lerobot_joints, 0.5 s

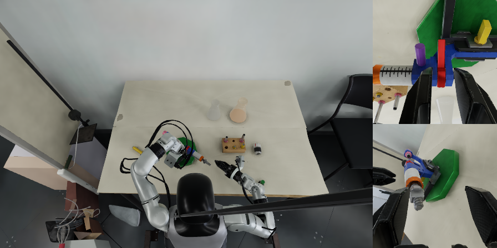R joints 3 -46 -9 -20 102 44 10, 270 -128 103, 70 68 -19, 25 -48 -84, 57. L joints -121 46 -97 17 44 -71 -15, 312 51 137, 26 -14 -95, 62 78 6, 21. Camera -96 17 1053, 53 1 -85, -3 -100 -3
{"right_j1.pos": 3.0, "right_j2.pos": -46.3, "right_j3.pos": -9.3, "right_j4.pos": -20.0, "right_j5.pos": 101.8, "right_j6.pos": 44.2, "right_j7.pos": 10.1, "right_grip.pos": 68, "left_j1.pos": -121.2, "left_j2.pos": 45.9, "left_j3.pos": -97.3, "left_j4.pos": 16.6, "left_j5.pos": 43.6, "left_j6.pos": -71.2, "left_j7.pos": -14.9, "left_grip.pos": 25}

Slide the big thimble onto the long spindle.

{"right_j1.pos": 3.7, "right_j2.pos": -53.6, "right_j3.pos": -20.4, "right_j4.pos": -20.1, "right_j5.pos": 95.7, "right_j6.pos": 49.2, "right_j7.pos": 2.8, "right_grip.pos": 69, "left_j1.pos": -121.2, "left_j2.pos": 45.9, "left_j3.pos": -97.3, "left_j4.pos": 16.6, "left_j5.pos": 43.6, "left_j6.pos": -71.2, "left_j7.pos": -14.9, "left_grip.pos": 27}
